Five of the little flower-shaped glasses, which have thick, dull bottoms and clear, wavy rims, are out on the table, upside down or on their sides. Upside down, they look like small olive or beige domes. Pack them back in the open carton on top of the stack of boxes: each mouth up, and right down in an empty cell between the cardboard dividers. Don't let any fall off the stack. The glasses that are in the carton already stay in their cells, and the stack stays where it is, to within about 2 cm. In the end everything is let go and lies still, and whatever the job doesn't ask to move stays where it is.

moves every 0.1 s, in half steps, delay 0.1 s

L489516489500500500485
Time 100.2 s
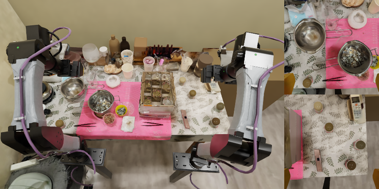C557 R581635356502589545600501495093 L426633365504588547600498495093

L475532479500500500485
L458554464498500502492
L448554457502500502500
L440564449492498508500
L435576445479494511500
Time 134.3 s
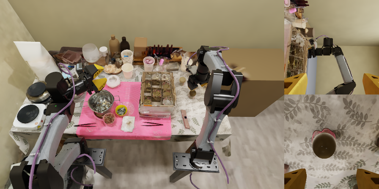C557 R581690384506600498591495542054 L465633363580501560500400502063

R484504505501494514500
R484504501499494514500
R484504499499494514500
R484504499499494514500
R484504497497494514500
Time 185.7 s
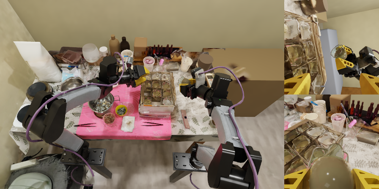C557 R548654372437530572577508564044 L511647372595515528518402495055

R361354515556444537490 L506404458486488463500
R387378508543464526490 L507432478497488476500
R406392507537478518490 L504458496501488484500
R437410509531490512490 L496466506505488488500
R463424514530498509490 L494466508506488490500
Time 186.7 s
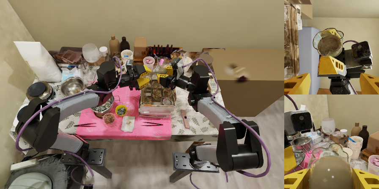C557 R524645375419509558558508581044 L513641367595506529505400504055

R492436504522498505490 L496470504506490492500
R492436504522498505490 L496470504506492492500
R492436504522498505490 L496468504506492492500
R492436504522498505490 L496468504506492492500
R492436504522498505490 L496468504506492492500
R492436504522498505490 L496468504506492492500
R492436504522498505490 L496468504506492492500
R492442502520498505490 L496470504504492492500
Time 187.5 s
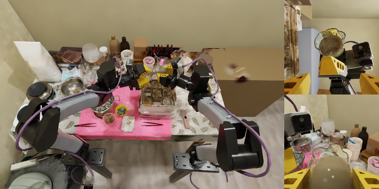C557 R524642376419507558558506581044 L513640367595505531504400503055

R494458500514498505490 L496474500504494494500
R496476498508500502490 L496476498504496496500
R498486498 L494480498504498496500
R498488498 L496480496
R500488498 L496482496
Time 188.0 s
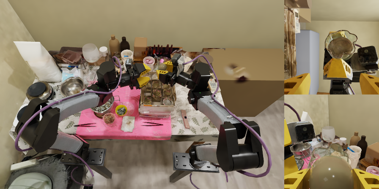C557 R523639376418503558558502582044 L513639368594504533503400503055

R500488498 L496482496
R500488498 L496482496
R500488498 L496482496
R500488498 L496482496
R500488498 L496482496
R500490498 L496484498
R500490498 L498490498
R500492498 L500496500
R500492498
R500492498
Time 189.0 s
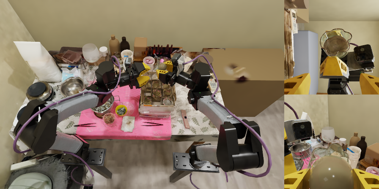C557 R523638376418503558558502582044 L513637367594502533502400502055

R500492496
R500494496
R500494496
R500494498
R500494496
R500494496
R500494496
R500494496
R500494496
R500496498
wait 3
L517496511500500500514
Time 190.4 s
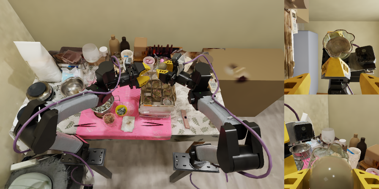C557 R523637376418502558558501582044 L513637367594502533502400502055

L533492522500500500514
L544490534500500500508
L544496544
L536504544
L524506533
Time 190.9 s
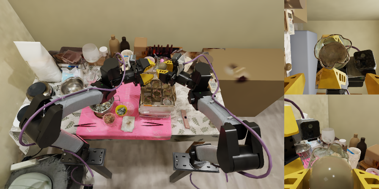C557 R523637376418502558558501582044 L519636371595502533501400501068

L523504529
L521502525
L523504527
L523506527
L523506527
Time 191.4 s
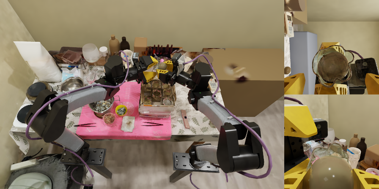C557 R523637376418502558558501582044 L521635374594502533501400501068

L523506527
L519506525
L515508521
L511508517
L509508514
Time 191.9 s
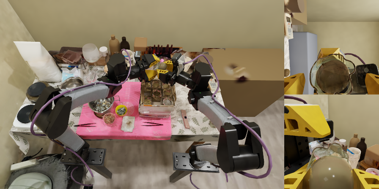C557 R523637376418502558558501582044 L523635376594502533501400501068

L509508514
L511508515
L509508514
L509508514
L509508514
L511508515
L509508514
L507508510
L506504508
L506504508
